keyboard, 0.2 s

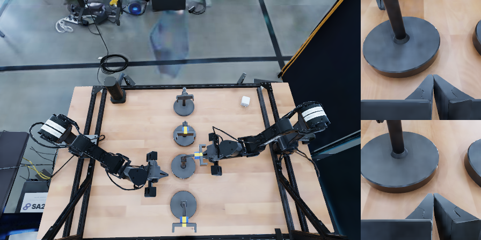R 93 893 229, -83 56 1, -1 -4 100, 0. L -69 891 143, 82 58 3, 2 3 -100, 0. Camera 923, 0 91 42, 100 0 0

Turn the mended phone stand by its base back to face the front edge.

R> f3 w1 k1 L> a1 f3 s1 k1 l1
